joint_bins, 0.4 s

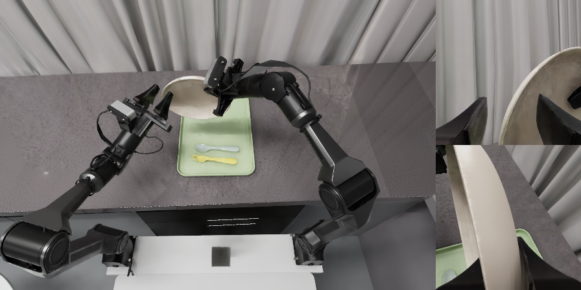R joints 31 88 -97 29 49 -57, 346 2 276, 50 70 -51, 87 -36 35, 14. L joints -14 66 -34 25 -50 -23, 324 130 275, 78 -55 31, -57 -82 -3, 44. Camera -176 -26 798, 54 1 -84, 0 -100 -1

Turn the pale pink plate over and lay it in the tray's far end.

128 129 132 125 111 123 0 165 104 153 167 104 93 115
